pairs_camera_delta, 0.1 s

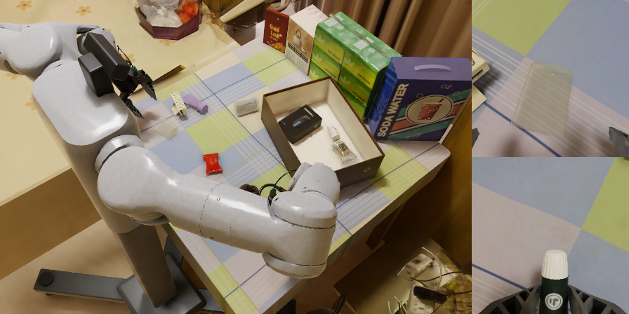R 123 189 1200, -19 49 85, 46 -72 52, 17. L -281 -157 1420, 49 63 59, -35 77 -53, 83. Camera 1174, 0 -57 -82

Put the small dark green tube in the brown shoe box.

R: position x=+23 y=-53 z=-23 rotation rx=+1.0 ry=+5.9 rz=+4.2 grip=-17 | L: position x=+0 y=+0 z=+0 rotation rx=-0.1 ry=+0.0 rz=-0.1
